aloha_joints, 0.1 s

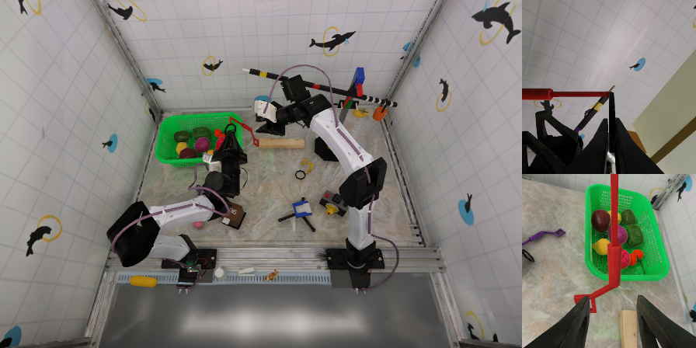R joints 30 115 122 -54 -36 -52, 392 36 291, 19 77 -61, 96 -2 28, 36. L joints -50 76 34 66 -48 -101, 320 125 333, 96 3 28, -26 49 83, 3. Camera -177 1 945, 50 4 -87, 1 -100 -4
[-0.870, 1.321, 0.587, 1.158, -0.836, -1.768, 0.04, 0.527, 2.005, 2.127, -0.951, -0.620, -0.911, 0.38]

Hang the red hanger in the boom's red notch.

[-0.864, 1.324, 0.588, 1.126, -0.821, -1.716, 0.00, 0.478, 1.902, 2.019, -0.923, -0.640, -0.957, 0.38]
